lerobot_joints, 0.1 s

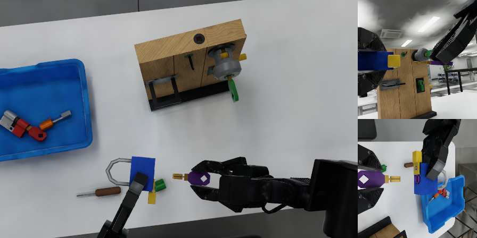R joints -32 -57 71 -129 -27 36 11, 309 -14 225, 24 66 -71, 97 -20 15, 30. L joints -27 50 -105 -99 -35 44 64, 323 109 222, 83 -54 11, 16 4 -99, 28. Camera 233 38 1178, 22 -2 -98, -11 -99 0
{"right_j1.pos": -32.5, "right_j2.pos": -57.3, "right_j3.pos": 70.9, "right_j4.pos": -128.9, "right_j5.pos": -26.7, "right_j6.pos": 35.7, "right_j7.pos": 10.9, "right_grip.pos": 29, "left_j1.pos": -26.6, "left_j2.pos": 49.7, "left_j3.pos": -105.3, "left_j4.pos": -98.7, "left_j5.pos": -34.5, "left_j6.pos": 44.1, "left_j7.pos": 63.7, "left_grip.pos": 27}

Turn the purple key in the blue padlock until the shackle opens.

{"right_j1.pos": -32.2, "right_j2.pos": -56.8, "right_j3.pos": 70.3, "right_j4.pos": -130.2, "right_j5.pos": -27.5, "right_j6.pos": 37.2, "right_j7.pos": 9.7, "right_grip.pos": 0, "left_j1.pos": -26.6, "left_j2.pos": 49.7, "left_j3.pos": -105.3, "left_j4.pos": -98.7, "left_j5.pos": -34.6, "left_j6.pos": 44.1, "left_j7.pos": 63.7, "left_grip.pos": 0}
